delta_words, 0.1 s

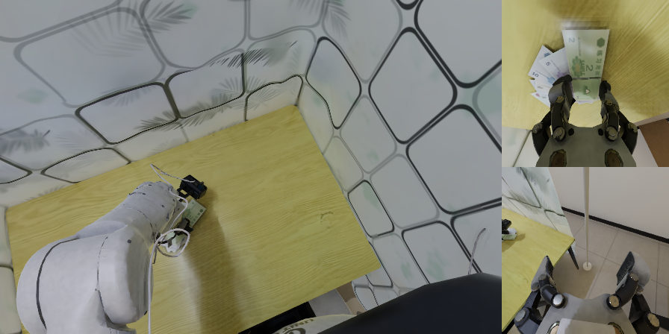R 445 607 440, -74 28 60, 63 1 77, 120. L -203 888 136, 1 100 0, 81 -1 -58, 48. Camera 912, 0 94 34, 100 0 0

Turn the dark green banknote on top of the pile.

L left 2 close 11
